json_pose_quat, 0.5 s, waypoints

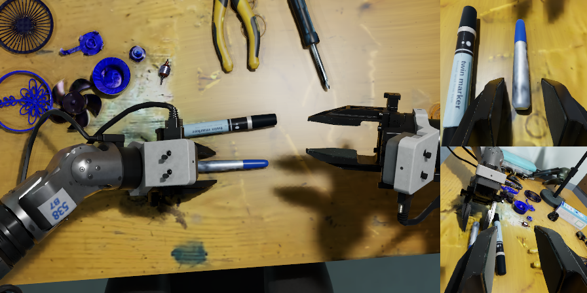R 202 -122 139, 15 97 -20, 92 -7 38, 31. L 182 -5 9, -3 -83 -56, -100 3 1, 32. Camera 155 -5 721, 7 -2 -100, -7 -100 2
{"right": {"position": [0.202, -0.122, 0.139], "rotation": [0.309, -0.478, -0.609, -0.552], "gripper": 0.031}, "left": {"position": [0.182, -0.005, 0.009], "rotation": [0.339, 0.618, -0.631, 0.324], "gripper": 0.032}}

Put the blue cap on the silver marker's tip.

{"right": {"position": [0.203, -0.122, 0.140], "rotation": [0.308, -0.472, -0.613, -0.554]}, "left": {"position": [0.187, 0.060, 0.095], "rotation": [0.340, 0.619, -0.629, 0.325], "gripper": 0.033}}
